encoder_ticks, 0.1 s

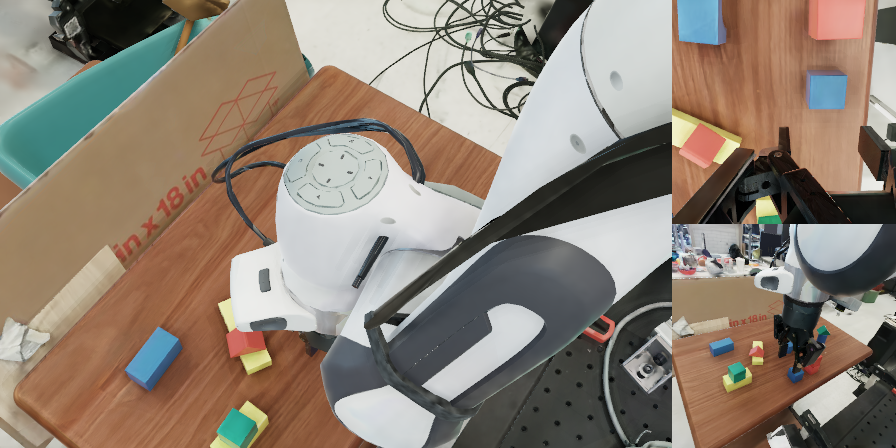R joints 11 23 0 -139 -2 162 -78, 472 102 66, 0 0 -100, -100 -2 0, 55. Camera 291 331 836, 32 -40 -86, -78 -62 0
2177,2307,2051,467,2030,3887,1166,55

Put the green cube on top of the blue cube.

2243,2293,2071,539,2017,3795,1222,63
